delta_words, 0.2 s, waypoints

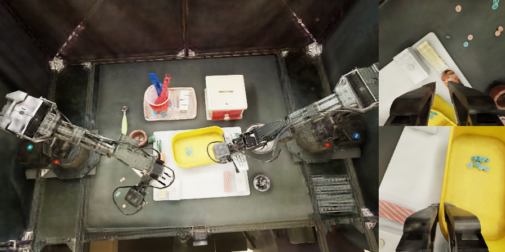R 105 925 220, -53 83 -16, -32 -2 95, 5. L -113 878 153, -3 100 1, -85 -3 53, 17. Camera 976, -1 93 36, 100 1 0

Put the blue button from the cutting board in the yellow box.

R right 0 close 5 L left 29 down 12 near 28 tipnear 1 cw 3 close 1
